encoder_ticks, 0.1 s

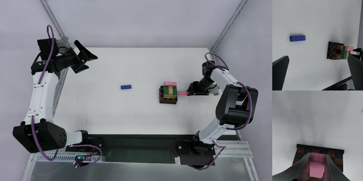R joints -9 101 70 -58 -3 85, 317 -309 64, 2 6 -100, -100 5 -2, 24. L joints 10 76 79 -39 34 -34, 366 264 299, 75 -42 -51, 11 -68 72, 92. Camera -103 13 852, 48 2 -88, 2 -100 -1
1951,3192,2848,1386,2009,3012,24,2164,2918,2948,1602,2431,1660,92

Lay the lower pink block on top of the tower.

1926,3144,2911,1297,2013,2977,13,2164,2918,2948,1602,2431,1660,92
